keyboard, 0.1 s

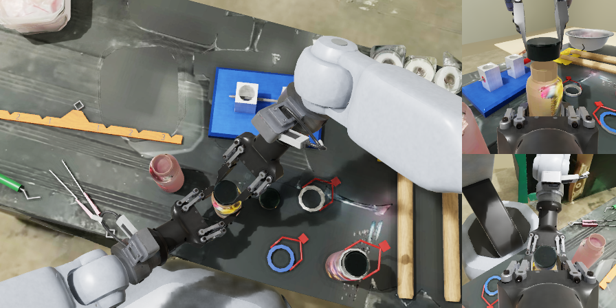R -6 945 149, -49 77 -41, -64 0 77, 42. L 1 1056 154, 74 42 52, 57 0 -82, 52. Camera 1134, 0 98 22, 100 0 0

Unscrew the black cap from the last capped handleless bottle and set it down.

R> d7 f1 s4 e4 x42 L> x40
